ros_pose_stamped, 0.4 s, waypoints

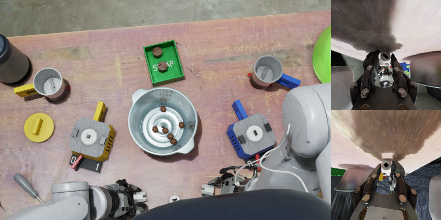R 201 -94 21, 13 48 -87, -97 25 -1, 26. L 202 102 20, 2 -50 -86, 100 1 2, 26. Camera 194 27 1082, 22 -2 -98, -9 -100 0
right_pose: {position: {x: 0.2014, y: -0.0940, z: 0.0214}, orientation: {x: -0.594, y: 0.762, z: 0.155, w: 0.207}}
right_gripper: {position: 0.0263}
left_pose: {position: {x: 0.2019, y: 0.1018, z: 0.0204}, orientation: {x: 0.682, y: 0.683, z: -0.175, w: 0.192}}
left_gripper: {position: 0.0265}

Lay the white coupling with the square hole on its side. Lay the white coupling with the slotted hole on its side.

right_pose: {position: {x: 0.1985, y: -0.0936, z: 0.0166}, orientation: {x: -0.592, y: 0.764, z: 0.157, w: 0.201}}
right_gripper: {position: 0.0464}
left_pose: {position: {x: 0.2003, y: 0.1006, z: 0.0166}, orientation: {x: 0.682, y: 0.683, z: -0.176, w: 0.193}}
left_gripper: {position: 0.0460}
